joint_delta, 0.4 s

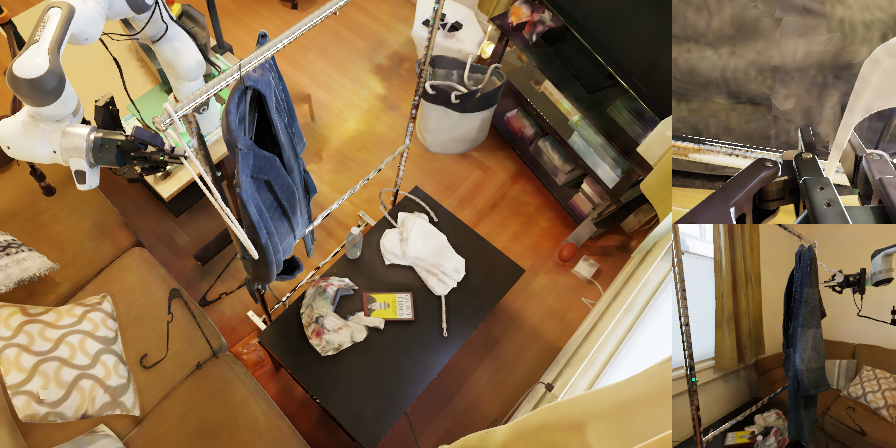R joints -98 15 54 -87 71 93 -11, 566 -294 956, 71 69 -12, 2 15 99, 22. Camera 1223 -482 1827, -33 32 -89, 69 72 0

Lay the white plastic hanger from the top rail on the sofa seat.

R500498501501505504501478
